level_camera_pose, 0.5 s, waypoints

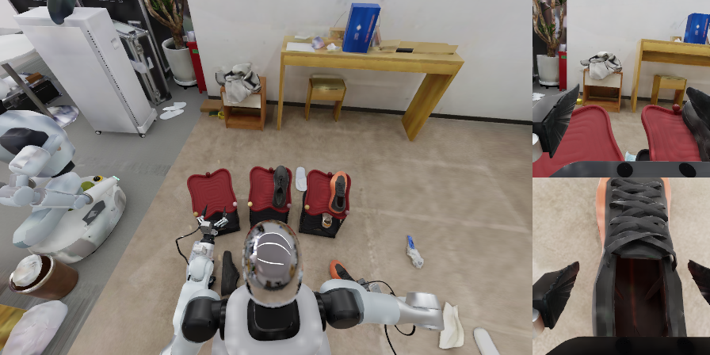R 517 1480 372, -28 79 54, 89 0 46, 93. L -254 960 611, 12 -19 97, 99 -7 -13, 94. Camera 1557, 0 77 64, 100 0 0
R629870343472579554589500546093 L437740403512481597599493487094

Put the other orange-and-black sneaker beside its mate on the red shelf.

R627875347472579555589500545053
